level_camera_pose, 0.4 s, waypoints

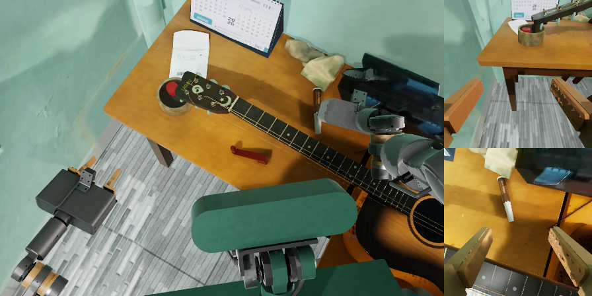R 269 915 344, 4 92 38, 96 6 -26, 46. L -274 1009 254, 40 41 82, 90 0 -44, 59. Camera 1089, 0 96 29, 100 0 0
R567729336504592538596506474046 L431752313540541582590500456059

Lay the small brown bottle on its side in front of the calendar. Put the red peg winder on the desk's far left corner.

R559745348513591539595500468045 L463751315569544558564501423057
